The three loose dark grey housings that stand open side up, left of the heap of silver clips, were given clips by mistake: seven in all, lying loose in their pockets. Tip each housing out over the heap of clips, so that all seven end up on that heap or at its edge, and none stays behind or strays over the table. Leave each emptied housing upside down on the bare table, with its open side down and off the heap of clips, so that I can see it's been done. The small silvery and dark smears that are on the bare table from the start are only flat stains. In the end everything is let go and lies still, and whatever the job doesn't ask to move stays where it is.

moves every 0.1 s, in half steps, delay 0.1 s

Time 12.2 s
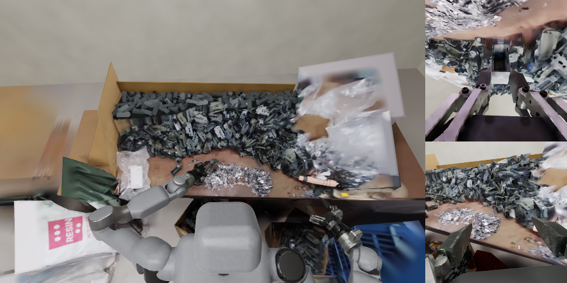C555 R617769355462527588592502539089e607731206 L497801425560541569424501565025e383750318

L355496513493496507490
L351498514494494508490
L350498515494494508490
L352500515493494507490
L352500515493494507490
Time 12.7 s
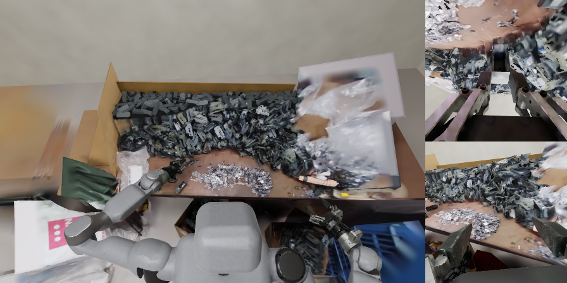C555 R617769355462527588592502539089e607731206 L461801427555549567423501563025e372738304

L365500514493494507490
L374500515493494507490
L396500512494496505508
L408502510496494504500
L432516506
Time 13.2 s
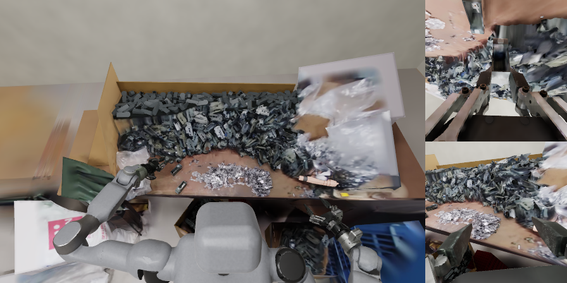C555 R617769355462527588592502539089e607731206 L432801430551556566421501561025e369732297

L447530505497498503500
L467546500
L484550501
L494548497494500503500
L499540496490500507500
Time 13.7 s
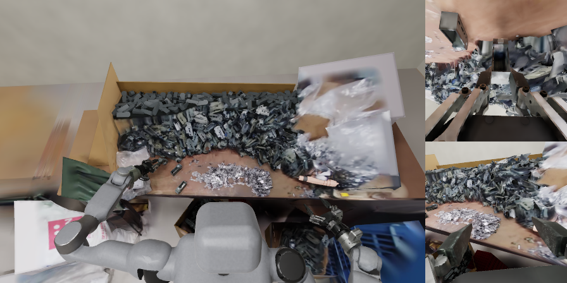C555 R617769355462527588592502539089e607731206 L422809431549558565420500560025e369733297

L497532494487498510500
L495528491484500512500
L491530484483500514500
L485540476478500515500
L480548467478500515500
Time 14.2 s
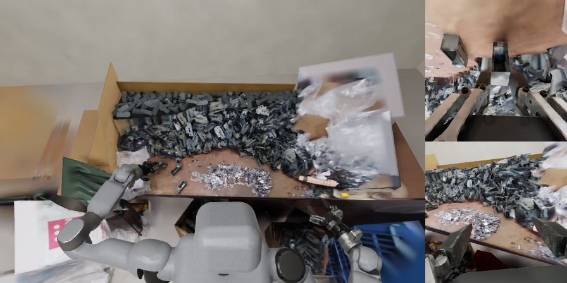C555 R617769355462527588592502539089e607731206 L420816429543570558420500560025e370734300

L483544470483500511500
L484534474488500508500
L487528477493500504500
L489522483
L492518486
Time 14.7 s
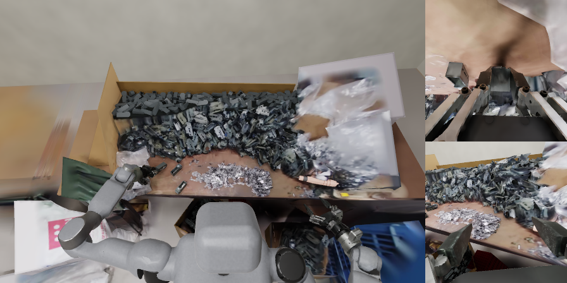C555 R617769355462527588592502539089e607731206 L417824423537578550420500560025e371734301

L495512491499500501517
L496508493499500501517
L496504496499498501514
L497502497500498500505
hold
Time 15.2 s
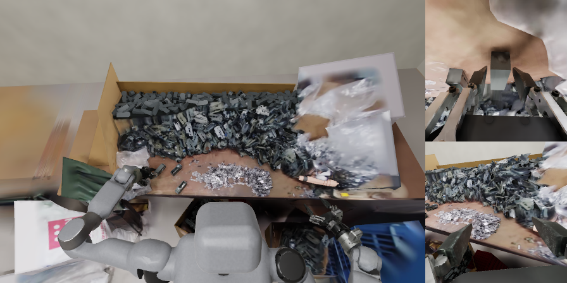C555 R617769355462527588592502539089e607731206 L416826422537579549419500559041e370734300

hold
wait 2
L501494499
L500488500
L500474500
L501462501
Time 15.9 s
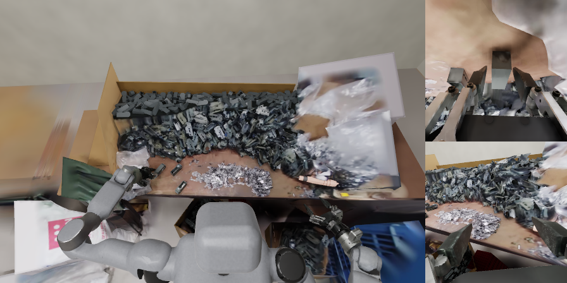C555 R617769355462527588592502539089e607731206 L416825421537579549419501559041e370734299

L503452503503498494500
L504448502503494489500
L507456499507482472505
L513464499510472458505
L513490490502460441500
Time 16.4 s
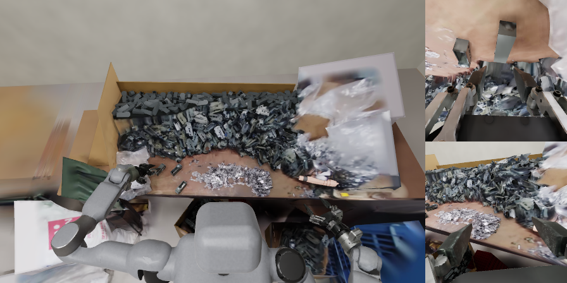C555 R617769355462527588592502539089e607731206 L417812422543570557415511551044e369731295

L520498489494452426500
L519510485477450417500
L522510485466450414500
L522508491454452417500
L530510488447456418500
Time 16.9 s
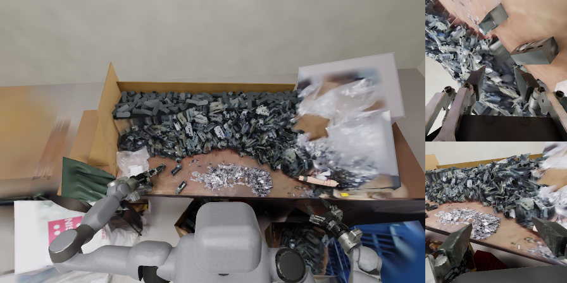C555 R617769355462527588592502539089e607731206 L422810421554545571433574505046e368731289

L533502491444456421500
L533504488442458420500
L537502490439458420500
L536504488437458422500
L537500490439458423500
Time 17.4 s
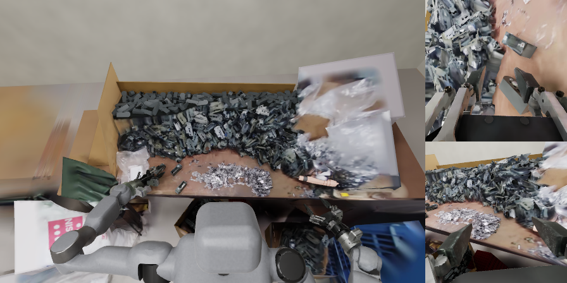C555 R617769355462527588592502539089e607731206 L428811419556542572510583444046e368734288

L534504490439458423500
L533510491443462430500
L529514492448466436500
L523514495459474451500
L517516495469480464500
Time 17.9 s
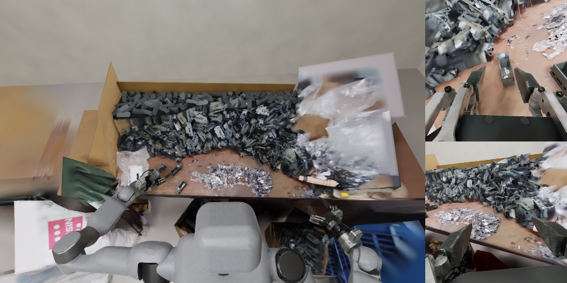C555 R617769355462527588592502539089e607731206 L435813417557542570569521431046e369736288

L507512499482486478500
L504510499490494487500
L503506500495498494500
hold
hold
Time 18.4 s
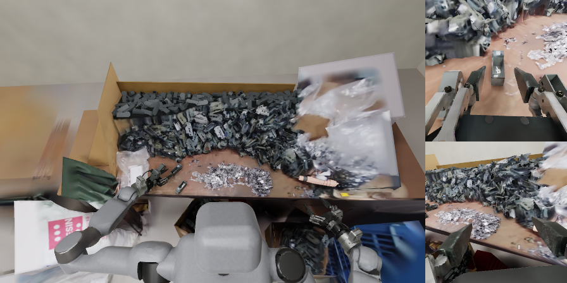C555 R617769355462527588592502539089e607731206 L437815416558543569577501436046e369738289

hold
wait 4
L501504504
L504510507
L510526510
L514538515500498500500
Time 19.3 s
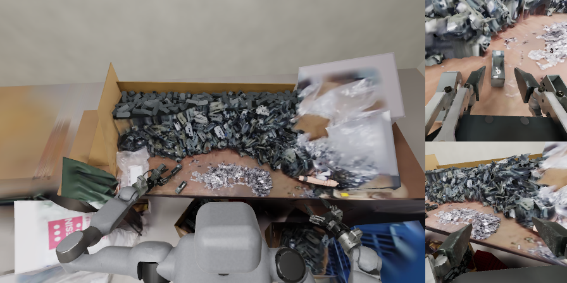C555 R617769355462527588592502539089e607731206 L438817417558543569576501436046e370740290

L514546515
L511548512
L504536507
L500522503
L499510499500500500460
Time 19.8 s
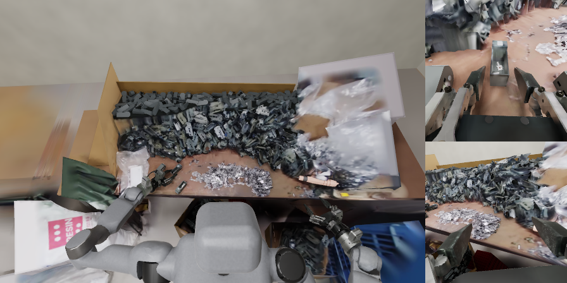C555 R617769355462527588592502539089e607731206 L440825421557542570577501436046e373748293

L500506497500500500460
L502504496500500500464
L500504497500500500476
L502504496500500500476
L502504496500500500476
L502504496
